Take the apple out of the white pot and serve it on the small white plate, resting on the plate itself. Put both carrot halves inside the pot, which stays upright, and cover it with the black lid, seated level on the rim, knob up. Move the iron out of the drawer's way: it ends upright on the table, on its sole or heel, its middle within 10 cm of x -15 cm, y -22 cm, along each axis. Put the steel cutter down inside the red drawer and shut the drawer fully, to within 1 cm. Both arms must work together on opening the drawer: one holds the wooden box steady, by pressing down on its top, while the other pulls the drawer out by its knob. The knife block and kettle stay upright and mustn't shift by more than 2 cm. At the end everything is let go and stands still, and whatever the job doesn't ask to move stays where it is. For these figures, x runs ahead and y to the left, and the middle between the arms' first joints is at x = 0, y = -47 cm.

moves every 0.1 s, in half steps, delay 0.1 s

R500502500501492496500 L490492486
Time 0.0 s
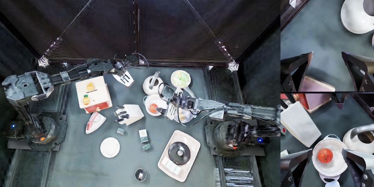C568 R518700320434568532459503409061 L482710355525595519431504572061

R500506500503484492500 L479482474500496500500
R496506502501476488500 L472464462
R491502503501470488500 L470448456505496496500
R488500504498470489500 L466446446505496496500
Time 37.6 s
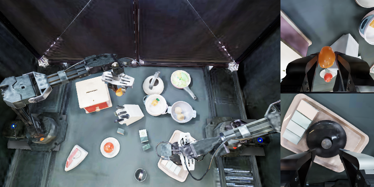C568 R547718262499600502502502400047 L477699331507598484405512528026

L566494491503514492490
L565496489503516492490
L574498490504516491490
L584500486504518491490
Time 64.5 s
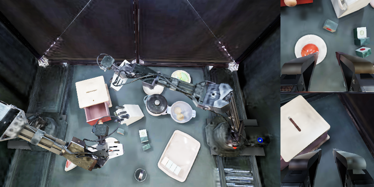C568 R462696350446580526460502409025 L470709269520591535403524494035

R580454517498504499505 L560484439488512511500
R559458520 L543486457490508508500
R562462520500506500508 L543486457488508507500
R569466515499506497508 L552484448487512508500
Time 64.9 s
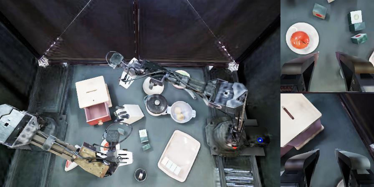C568 R474694352450583525458502409033 L478708261515595529401516500035

R582464514501506496505 L562480440484514509500
R559466516 L544482460488510504500
R561470517500504500509 L546482461486510503500
R573472517499504497508 L554480452483514503500
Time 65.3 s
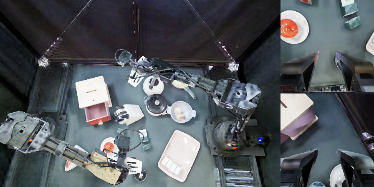C568 R485693352454585525456502410041 L486707252512597521401510507035

R585468516498504496505 L564478444479518505500
R561470517 L544478462486512503500
R560474514499506497509 L539484471486510503500
R561480510499504497508 L539486471484512502500
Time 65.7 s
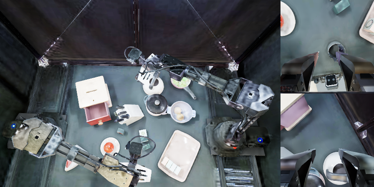C568 R496692354458588523455502411049 L494707243508599512402506517035

R564478512499504497505 L542486470484512502500
R558478515499504497500 L536484476487510501500
R543480512 L527484485488506499500
R533482508500502500505 L520488492491504499500
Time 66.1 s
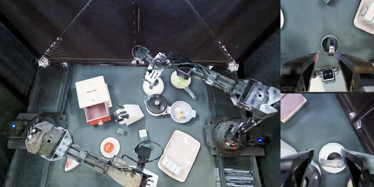C568 R506691355462590522453502412056 L499708238505600505403504524035

R529482507502502501505 L516492498493504500500
R528482509 L514492500494504501500
R527484511502504501500 L513490502494502501500
R523484508 L512488501494502498500
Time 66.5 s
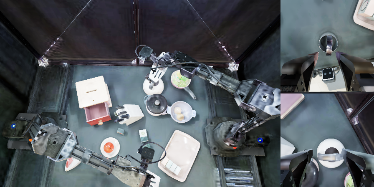C568 R510690355463590522453502412060 L500710237502600502404501528035

R523484508502502501500 L511488502494502498500
R522484510502502501500 L512488501494502498500
R521484509 L512488501
R513484509 L512482503
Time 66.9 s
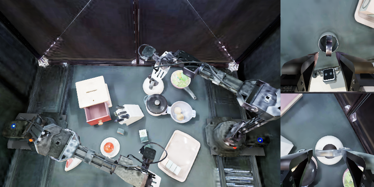C568 R513690355464591522453502412060 L500712236499600501405499530035

R508484506 L511480502
R507488507 L512478503
R506488506 L512476503496498495500
R506486506 L509482504
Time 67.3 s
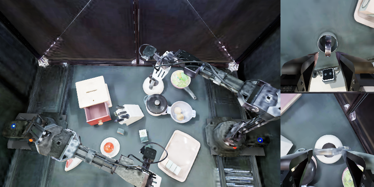C568 R514690355464591522452502412060 L501712236500600500405500530035

R506486509 L503486502
R506490506 L503488499
R502494504 L501488498
L500490500
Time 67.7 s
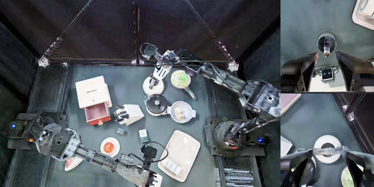C568 R514688356464590523452502412060 L502711237500600499404500529035

L500492500
L500492500
hold
hold
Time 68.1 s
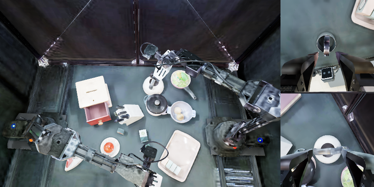C568 R514688356463590523452503412060 L502710237501600499404501529035

hold
hold
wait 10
L500518500
L498530499
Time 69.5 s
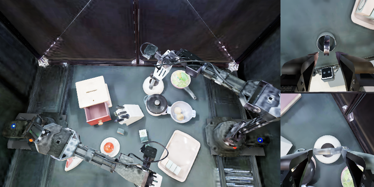C568 R514688356463590523452503412060 L502710237501600499404501529035

L498534499
L498526499
L498524499
L498524499
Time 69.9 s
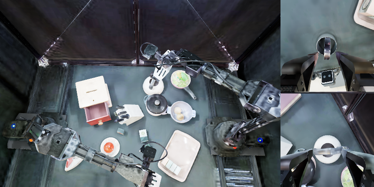C568 R514688356463590523452503412060 L501715237501600499404501529035

L498522499
L498522499
L498520499
L498518499
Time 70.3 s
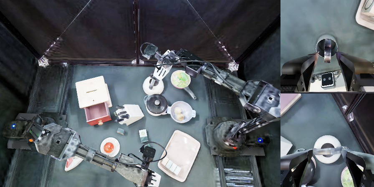C568 R514688356463590523452503412060 L501717237501600499404502529035

L498520499
L497518498
L497514498
L497514498
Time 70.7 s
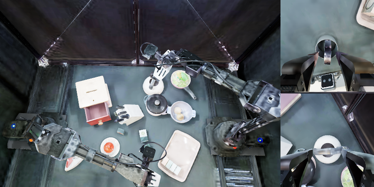C568 R514688356463590523452503412060 L501718237502600499404502529035

L498512499
L498512499
L498512499
L497512498501500503465
L497512498501500503465
L498508499502500501479
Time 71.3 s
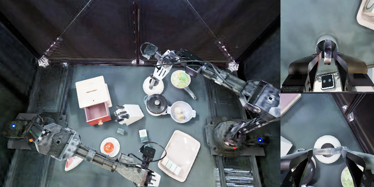C568 R514688356463590523452503412060 L501719237501600499404502529013

L498506499
L500506500
L498506499
L498506499
L500506500
L500506500
L500504500
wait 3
L498504499
L498476499
L498448499
L478422519
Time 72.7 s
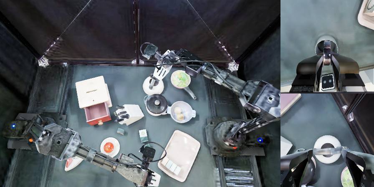C568 R514688356463590523452503412060 L501718237500600500404500529005

L461406537
L448412549
L445432560
L445452564
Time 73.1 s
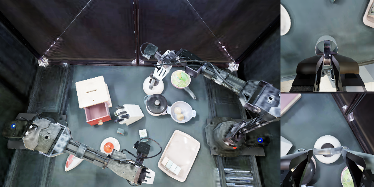C568 R514688356463590523452503412060 L493708242499600500405499530005

L462462546
L462464546
L452466550
L444462559
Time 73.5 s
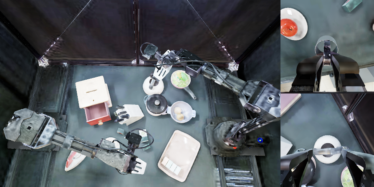C568 R514688356463590523452503412060 L485705250499600500405499530005

L462470546
L462470546
L454472554
L449466565
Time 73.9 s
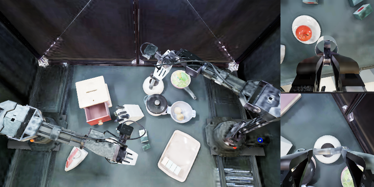C568 R514688356463590523452503412060 L476701258499600500405500530005

L464474550
L465476551
L459476557
L454472568
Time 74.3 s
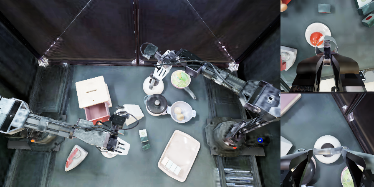C568 R514688356463590523452503412060 L469698267500600500405500530005

L465478551
L467480553
L463480559
L458476573
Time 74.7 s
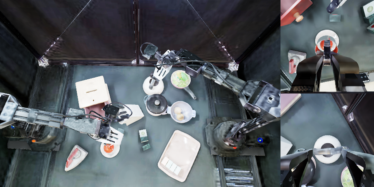C568 R514688356463590523452503412060 L463694276501600499405501530005

L469482557
L470482555
L467482560
L463478574
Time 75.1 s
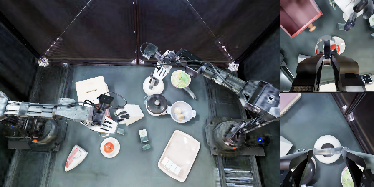C568 R514688356463590523452503412060 L458691286501600499405501530005

L472484556
L473486552
L473486552
L470486555
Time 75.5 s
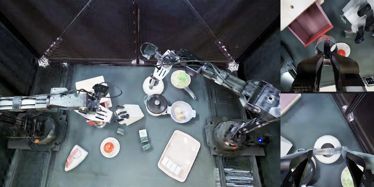C568 R514688356463590523452503412060 L453688296501600499405502530005

L474486550
L479488539
L487494523
L489500519
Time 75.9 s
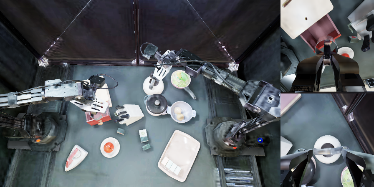C568 R514688356463590523452503412060 L449686304501600499404502529005

L489504519
L491506521
L491506521
L492504519
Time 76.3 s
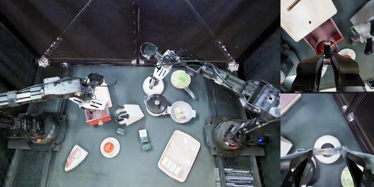C568 R514688356463590523452503412060 L447687307501600499404501530005

L491504518
L492504516
L495502511
L497500508
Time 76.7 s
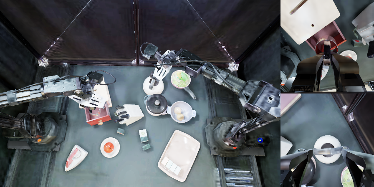C568 R514688356463590523452503412060 L446688309501600499404501529005

L498500503
L499498504
L499498504
L499498504
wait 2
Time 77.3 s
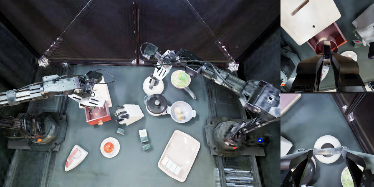C568 R514688356463590523452503412060 L446688310501600499404501529005

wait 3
L498504499
L497506498
L495512497
L497516498
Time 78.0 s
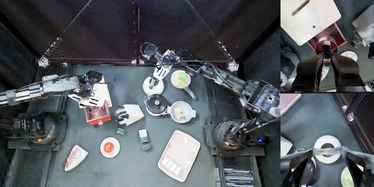C568 R514688356463590523452503412060 L446688310502600499404502529005

L498520499
L498520499
L498522499
L498522499
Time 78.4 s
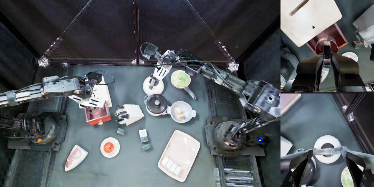C568 R514688356463590523452503412060 L446690310503600500404503529005

L498524499
L498524499
L498526499
L497526498
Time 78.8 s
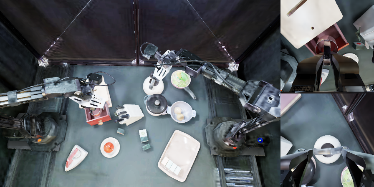C568 R514688356463590523452503412060 L446693310503600500404503529005

L498526499
L498522499
L498522499
L497524498
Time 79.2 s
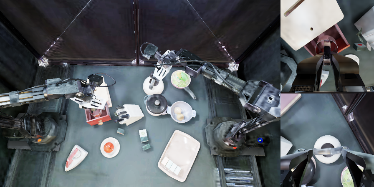C568 R514688356463590523452503412060 L446696310503600500404503529005

L497526498
L497526498
L498526499
L498526499
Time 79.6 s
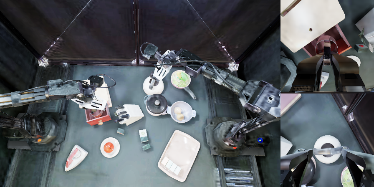C568 R514688356463590523452503412060 L446698310503600500404503529005

L497528498
L497528498
L497526498
L497526498
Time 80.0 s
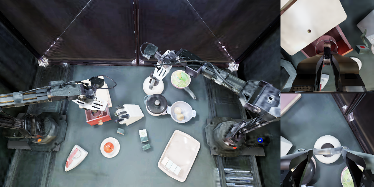C568 R514688356463590523452503412060 L446702310503600500404503529005

L497526498
L497522498
L497522498
L497524498
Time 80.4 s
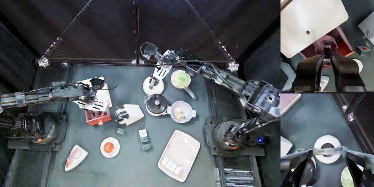C568 R514688356463590523452503412060 L446704310503600500404503529005

L497526498
L496526499
L496526499
L494526498
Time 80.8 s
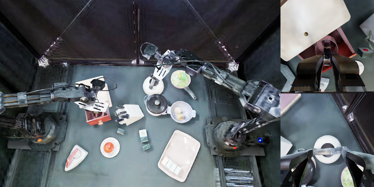C568 R514688356463590523452503412060 L446707310503600500404503529005

L497526498
L496526499
L494526498
L496526499
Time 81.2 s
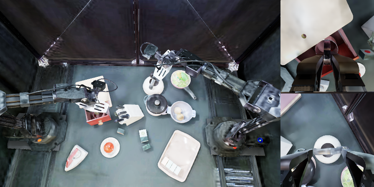C568 R514688356463590523452503412060 L446710310503600500404503529005

L496526499
L494524498
L494518498
L496512499
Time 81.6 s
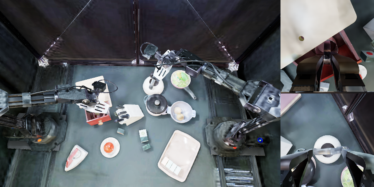C568 R514688356463590523452503412060 L446713310503600500404503529005

L496510499
L494510498
L494510498
L497508498
L496506499
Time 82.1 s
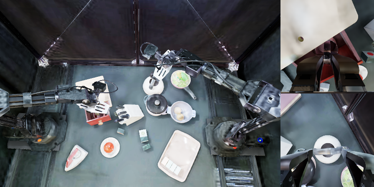C568 R514688356463590523452503412060 L446713310503600500404503529005

L498504499
L497502498
hold
hold
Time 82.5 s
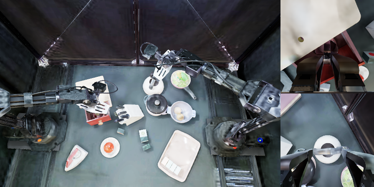C568 R514688356463590523452503412060 L445714310502600499404502529005

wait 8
L500500500500500500516
L500500500500500500516
L500500500500500500512
hold
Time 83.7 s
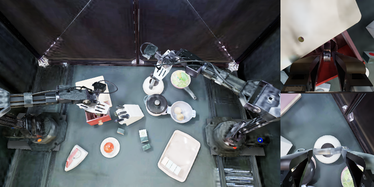C568 R514688356463590523452502412060 L445714310502600499404502529019

hold
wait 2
L501474498
L500446500503500502500
L503430485519496503500
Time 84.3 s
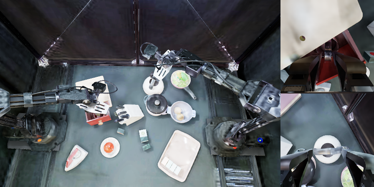C568 R514688356463590523452502412060 L444713310500600499404500529019

L506426470533494505500
L507456442535498505490
L505484428534498503490
L502500429529498503494
